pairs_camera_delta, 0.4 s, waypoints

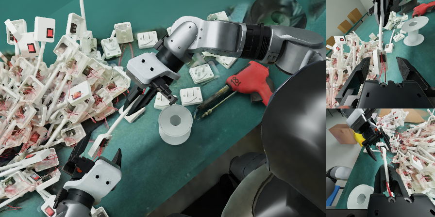R -60 3 682, -63 74 24, -70 -67 24, 5. L -108 68 703, 25 -73 63, 78 54 32, 60. Camera 770, -1 -33 -94

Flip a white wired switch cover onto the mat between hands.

R: position x=+4 y=-2 z=+3 rotation rx=-33.6 ry=+40.1 rz=+12.8 grip=-5 | L: position x=-1 y=-1 z=-4 rotation rx=+2.4 ry=+1.2 rz=+0.4 grip=+1
